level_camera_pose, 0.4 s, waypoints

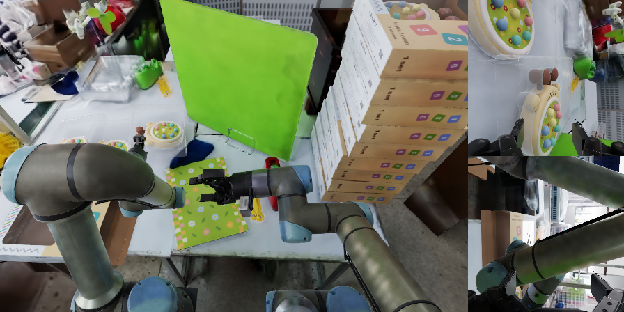R -127 657 405, -97 22 4, -22 -98 1, 88. L -398 839 735, -10 50 86, 5 -86 50, 58. Camera 997, -2 78 63, 100 2 0
R468664351403522504478402501088 L401710434490550586505414550058

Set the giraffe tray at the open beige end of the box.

L413716435478559578504421561087
